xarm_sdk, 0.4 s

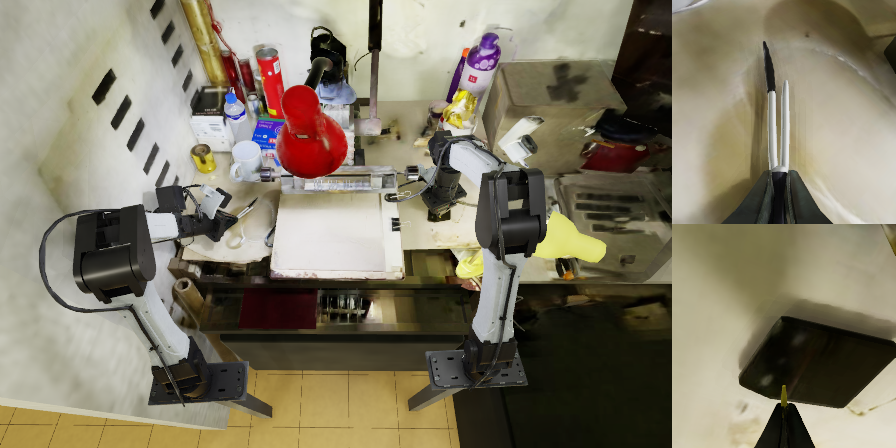R 402 -298 36, -1 -7 -100, 34 -94 6, 1. L 422 277 21, 53 -56 -64, -66 -75 10, 9. Camera -137 -5 855, 53 -1 -85, -5 -100 -2
right.set_servo_cartesian([402.3, -298.4, 35.6, 176.8, 2.1, 19.8])
right.set_gripper_position(11)
left.set_servo_cartesian([421.5, 277.2, 20.9, 170.7, -49.6, -34.3])
left.set_gripper_position(75)

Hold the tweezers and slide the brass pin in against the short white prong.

right.set_servo_cartesian([406.5, -298.7, 51.4, 175.8, 0.3, 19.8])
right.set_gripper_position(0)
left.set_servo_cartesian([434.9, 276.7, 44.8, 175.7, -53.5, -38.9])
left.set_gripper_position(0)
